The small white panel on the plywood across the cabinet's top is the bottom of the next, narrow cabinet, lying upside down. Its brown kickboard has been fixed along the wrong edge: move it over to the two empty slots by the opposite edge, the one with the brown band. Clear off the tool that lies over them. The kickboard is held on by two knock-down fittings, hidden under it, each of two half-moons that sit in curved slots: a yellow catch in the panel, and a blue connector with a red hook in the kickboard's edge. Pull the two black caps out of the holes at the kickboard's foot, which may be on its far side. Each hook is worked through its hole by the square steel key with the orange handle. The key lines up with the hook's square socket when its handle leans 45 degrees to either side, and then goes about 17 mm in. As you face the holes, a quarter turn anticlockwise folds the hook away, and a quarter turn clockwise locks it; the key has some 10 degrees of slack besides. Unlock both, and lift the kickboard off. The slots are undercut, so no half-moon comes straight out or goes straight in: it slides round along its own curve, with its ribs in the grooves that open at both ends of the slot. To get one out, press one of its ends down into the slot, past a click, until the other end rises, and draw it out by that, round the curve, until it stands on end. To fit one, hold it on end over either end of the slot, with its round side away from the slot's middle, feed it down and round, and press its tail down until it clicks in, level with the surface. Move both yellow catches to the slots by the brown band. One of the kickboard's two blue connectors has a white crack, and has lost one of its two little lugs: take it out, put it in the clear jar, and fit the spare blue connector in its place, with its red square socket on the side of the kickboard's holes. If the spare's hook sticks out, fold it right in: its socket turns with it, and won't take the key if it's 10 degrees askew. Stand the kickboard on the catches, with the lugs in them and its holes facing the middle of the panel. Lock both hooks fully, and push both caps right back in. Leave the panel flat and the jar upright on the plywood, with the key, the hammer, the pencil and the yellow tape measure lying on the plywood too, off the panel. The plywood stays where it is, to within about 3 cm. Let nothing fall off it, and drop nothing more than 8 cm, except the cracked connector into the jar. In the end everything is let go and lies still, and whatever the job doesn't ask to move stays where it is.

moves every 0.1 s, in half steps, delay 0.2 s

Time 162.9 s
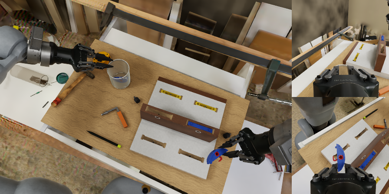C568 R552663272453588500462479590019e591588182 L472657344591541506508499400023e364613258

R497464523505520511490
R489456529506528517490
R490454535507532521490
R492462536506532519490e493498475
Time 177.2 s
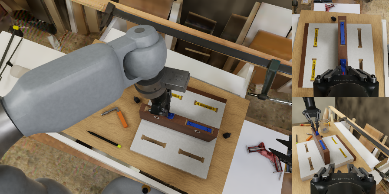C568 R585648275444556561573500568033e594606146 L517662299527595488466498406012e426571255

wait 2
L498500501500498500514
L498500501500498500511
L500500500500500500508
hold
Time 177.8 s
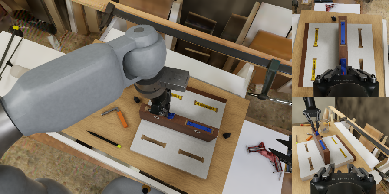C568 R585648275444556561573500568033e594606146 L517662299527595488466498406021e426571255

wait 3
L496480502
L493460503
L509454500504500505500
L524460496507498510500
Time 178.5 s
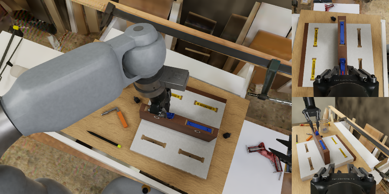C568 R585648275444556561573500568033e594606146 L516658299527595487466497406022e427571254

L531480491506500508487
L528496494501500502487
L514512496498500501491
L504518500
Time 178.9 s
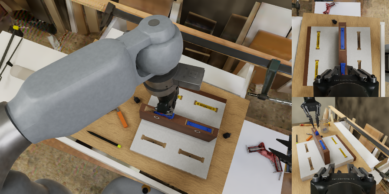C568 R585648275444556561573500568033e594606146 L521654298523597490466498406011e432570251

L498524501
L495528498
L493526499
L491528500
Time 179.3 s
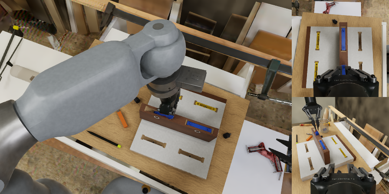C568 R585648275444556561573500568033e594606146 L521658298523597490467499406009e433570253

L491526500
L488524499
L489516500
L492514501
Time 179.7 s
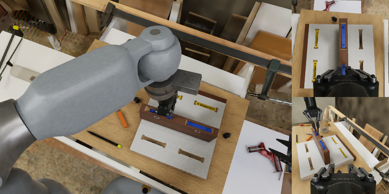C568 R585648275444556561573500568033e594606146 L520662298523597490466499406009e431571254

L494514501
L496514500
L497510499
L497506499
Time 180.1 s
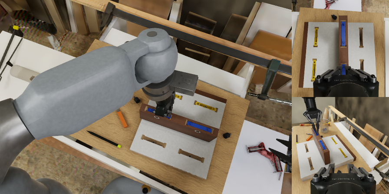C568 R585648275444556561573500568033e594606146 L519663299523597490466499406009e431571254

L493474503
L485446507
L493454508
L499482507
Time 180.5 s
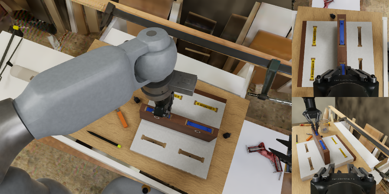C568 R585648275444556561573500568033e594606146 L517659298522597489466497406009e430571254

hold
hold
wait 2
L486510504500500500491
L475518509500500500491
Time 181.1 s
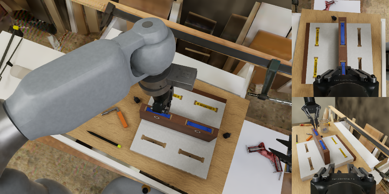C568 R585648275444556561573500568033e594606146 L517657299522597490466498406009e429571253

L477524508
L488524503
L487516501
L484506503
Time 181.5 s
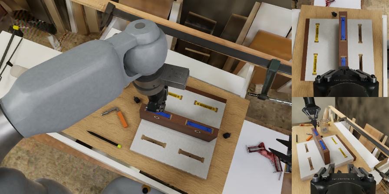C568 R585648275444556561573500568033e594606146 L514661301523597490466498406000e427571253

L483502506
L483500506
L483502506
L483504506
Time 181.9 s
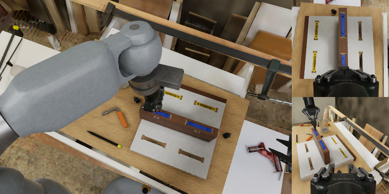C568 R585648275444556561573500568033e594606146 L511661302523597490466498406000e425571254

L486508504
L488510503
L486504504
L483496506
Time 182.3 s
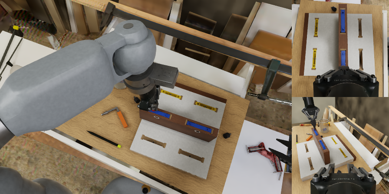C568 R585648275444556561573500568033e594606146 L508663302523597490466498406000e423572254

L488500503
L496508502
L500512500
L499514498
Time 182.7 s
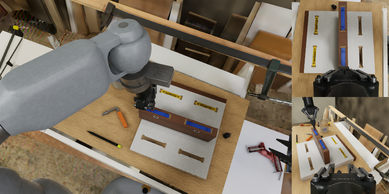C568 R585648275444556561573500568033e594606146 L506663303523597490466498406000e422572254

L497490499500500500526
L496466500500500500526
L505448502502500499521
L517444499502500499506
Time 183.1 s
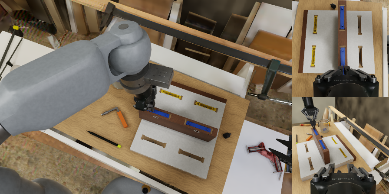C568 R585648275444556561573500568033e594606146 L506661303522597489466497406019e422572253

L514466498
L507486501
hold
hold
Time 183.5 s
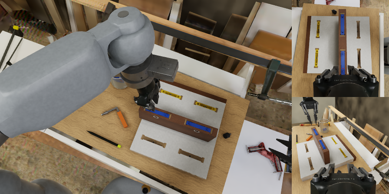C568 R585648275444556561573500568033e594606146 L508654303523597490466498406025e423571252

L523506492499500498531
L540510486499500498531
L543514483499500498523
L525506491499500498507
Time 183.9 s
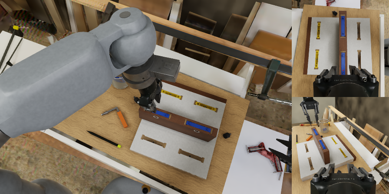C568 R585648275444556561573500568033e594606146 L511655301523597490466498406049e424571252

L518506492
L523506492
L525506491501502497500
L519506494
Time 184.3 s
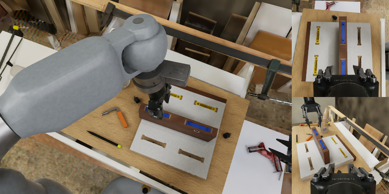C568 R585648275444556561573500568033e594606146 L516656300524596489467498406056e427571253

L514506492
L514506492
L515506493
L515506495
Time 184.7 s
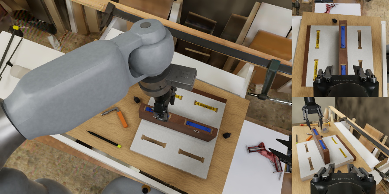C568 R585648275444556561573500568033e594606146 L519657298525596490466499406056e429571253

L510502498
L505500498
hold
hold
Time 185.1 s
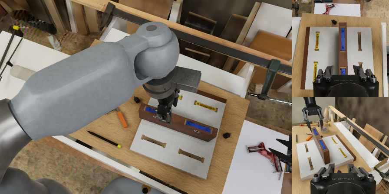C568 R585648275444556561573500568033e594606146 L521658298525596489466499406056e430571254

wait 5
L505524498499500498492
L511542495499500498492
L505540491498500501494
L504532494
L506530495
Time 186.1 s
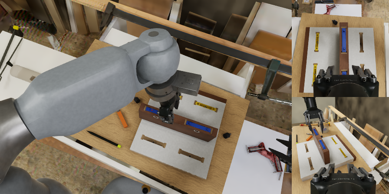C568 R585648275444556561573500568033e594606146 L523663297526596490466499406049e431571255

L504530494
L504522494
L503514497
L503514497
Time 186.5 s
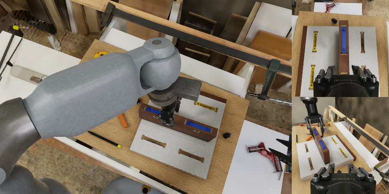C568 R585648275444556561573500568033e594606146 L524668297526596490467499406048e432571256

L501516497
L502518495
L503516497
L501512497
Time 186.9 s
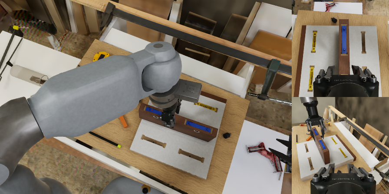C568 R585648275444556561573500568033e594606146 L525671297526596490467499406048e433571257

L499506498498502501460
L499504498498502501460
L500502500500500500462
L500500500500500500473
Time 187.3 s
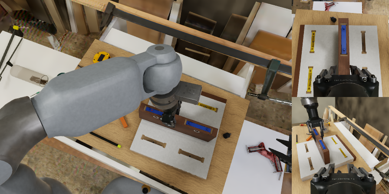C568 R585648275444556561573500568033e594606146 L525672296526596489466498406028e433572258

L500500500500500500473
L500500500500500500473
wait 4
L501470502497498493490
L503440503491496484490
L505446506494496487490
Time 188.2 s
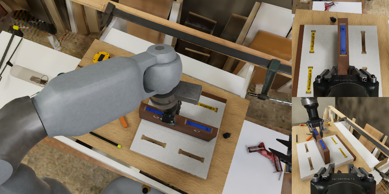C568 R585648275444556561573500568033e594606146 L525671296526596488466497406028e432572258

L507460510493496479490
L505462506485494472490
L502456510482492464490
L506460508482492464490e440516512
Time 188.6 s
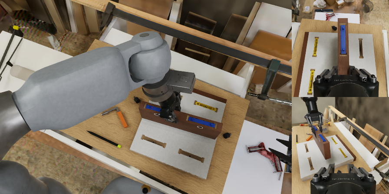C568 R585648275444556561573500568033e594606146 L526662297541589482469495405028e424573260

L505462506480492465490e445518509
L503464507481492467490
L503468507483492466490
L505472506483492466490
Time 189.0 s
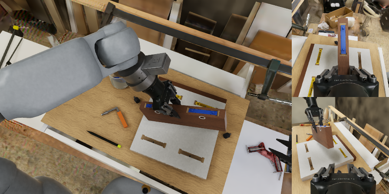C568 R585648275444556561573500568033e595606146 L527654299562574473472489405028e411578264

R477504512502496514516 L502478505480494465490
R457508526506492528516 L502482505480494465490
R446516531507488534512 L503488507480492465490
R446514531507488536500 L506488504480492465490
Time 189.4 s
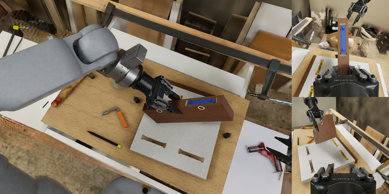C568 R581648277437549561571505570046e598608148 L528650301579553469474484405028e398586271

R446514531507488536500 L503492503478494466490
R446516531507488534500 L503492503480494465490
R445514529507488534500 L503496507480492465490
R445514529507490536500e538538546 L504496505480492465490
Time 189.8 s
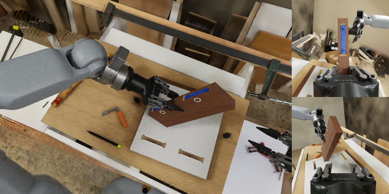C568 R570650284423528557562518576049e606616155 L528649302591527468474477406028e389597278

R446516531507490536500e535534554 L504500505480494465490
R445516529507488534500 L502500504480494465490
R445516529507488534500 L502502505480494465490
R445518529505488535500 L504500505480494465490
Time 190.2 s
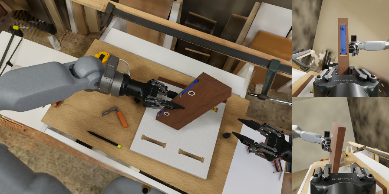C568 R560651290415503552551526582049e613622166 L529650304596500471473471408028e385609286

R440518531505488535500 L502502505480494465490
R434514534506488532500 L502502504480494465490
R456512520502490519500 L501500502489496481490
R463506516501494513500e508522542 L499498498498498495490
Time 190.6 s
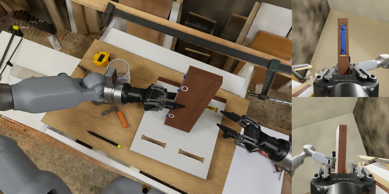C568 R549652297413479545537532587049e617625181 L530651306594473478469466411028e385620294

R464496523503496512500e507522536 L499488498e488516499
R456496520502496510500 L499490498e487520499
R469498514501496508500 L499490498
R475496509 L499490498
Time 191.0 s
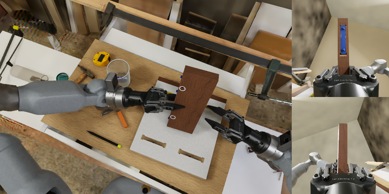C568 R541652300414471542532534588049e618628191 L530652306594472479470465411028e385624296

R477496508 L499492498
R480494509
R481494506e502508504 Le490518502
R483496506e503510503 Le489520500
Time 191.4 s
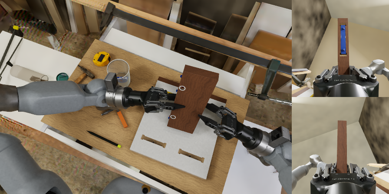C568 R537651302414469541530534589049e618629195 L530651306593471479469465411028e384625296

R486494504
R486496504
R486496504
R490498502
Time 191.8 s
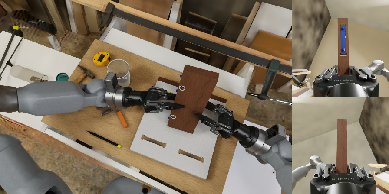C568 R535651303414469541530534589049e618629196 L530650306593471479469465411028e383626296

R495498502
hold
hold
hold
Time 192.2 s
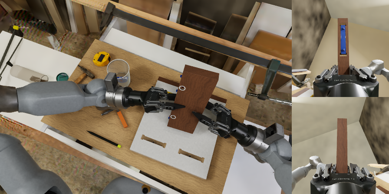C568 R534650304414469541530534589049e618629197 L530651306593471479469465411028e383627296

hold
R499500498501500502460
R499500498501500502460
R499500498500500500461
R499500498500500500473
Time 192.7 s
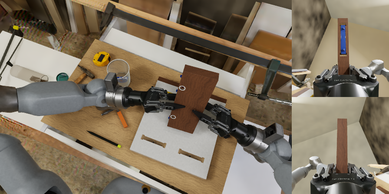C568 R534650304414469541530534589028e618629197 L530650306593471479469466411028e383627296

R499500498500500500473
R499500498500500500473
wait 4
L501502502500500500517
L501502502500500500517
L501500502500500500515
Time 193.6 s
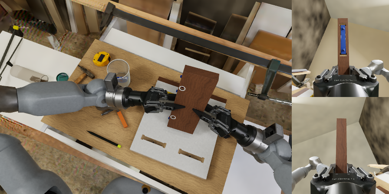C568 R534651304414469541530535589028e618629197 L530650306593471479469466411028e383627296

R503496503 L501502497500502500505
R503496503 L501502497
R503498503 L499502498
hold
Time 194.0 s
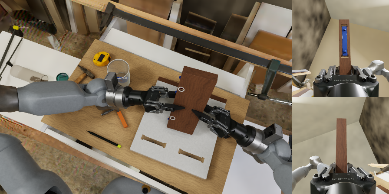C568 R533651303414469541530535589028e618629197 L530650306593471479469466411043e383627296

L471510504
L444518512
R501496506499498487490 L431518522500498504500
R500492511495496474490 L431512522504498509500
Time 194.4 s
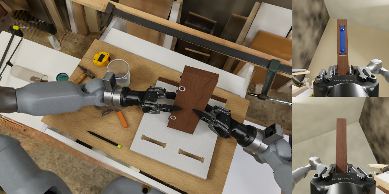C568 R534651304414469541530535589028e617628196 L524652307593471478468466412043e379629293

R503488512498498477490 L453504517505498506500
R506490513497498475490 L454496520510496513500
R505498515494496468490 L444492523516496526500
R506488519496496462490 L436482533519494527500
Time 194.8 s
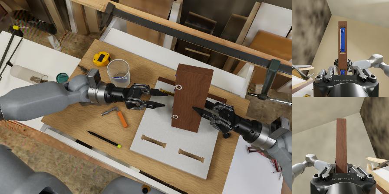C568 R533650305409485539533533589028e615622196 L513655309595480477472467410043e367639283

R506488519496496462490 L438480532519494527500
R506492519496496462490 L440480533519494527500
R506494519496496462490 L439472534520496526500
R508496518494496463490 L436470533521496528500
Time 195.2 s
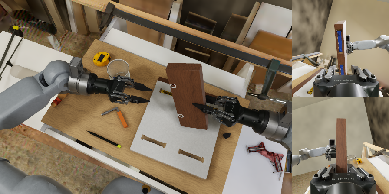C568 R534649308407511535537527589028e609612197 L501654315598505479481473406043e358658273

R509496520495496465490 L438482532518494529500
R509498520497496464490 L439482530519496529500
R509500520496496462490 L439480530519496529500
R509502520494496463490 L440482533519502529500
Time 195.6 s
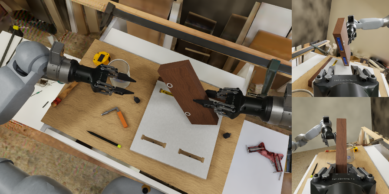C568 R535649311412535530539521590028e602602201 L488651320594528484488483402043e358661272

R507500515496498477490e479482516 L463490521510494517500
R508502514498498477490e479484516 L461490520509490516500
R509508516498496470490 L446496522513490525500
R505508520497496464490 L431486527521492532500e496358438
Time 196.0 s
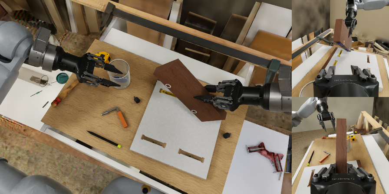C568 R536651313420554526540516590028e594595206 L480648325589544488491491401043e358647270

R507514521494496463490 L459488521513496518500e504384450
R509520520494496463490 L484500509502498505500
R509524520496496462490 L497508503
R510524517496496462490 Le507460482
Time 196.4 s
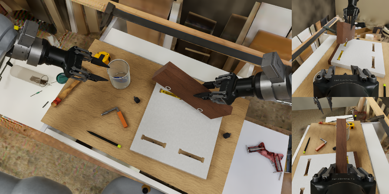C568 R537655316435573521539509591028e585589212 L471647328582556495495499400043e357630263

R511528519494496463490 Le509446476
R511528519495496465490e463492534 L497506503
R508518514498498477490e486502522 L500502500
R500512509500500489490 Le514446476
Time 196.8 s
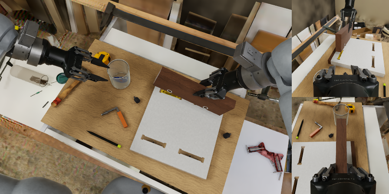C568 R539661319456589515537503593028e575585218 L471647328582556495495499400043e358625260

R506516508500500491490 Le519432469
R506518508499500492490 L497504503
R507518506499500492490
R509516505499500492490e508508507 Le516458482
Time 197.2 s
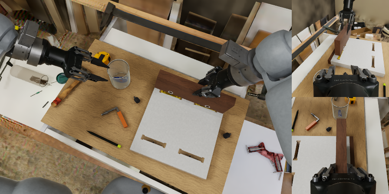C568 R538663320461591514536501593028e573585221 L471647328582556495495499400043e360619257

R509516505500500491490e512510508 Le519450478
R502512505499500494490
R504506505
R504504505
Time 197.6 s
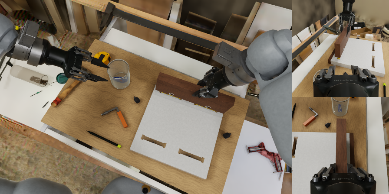C568 R538666320466593513536500593028e573586222 L471647328582556495495499400043e361615256

R506500504
R506500504
R506500504
R506500504
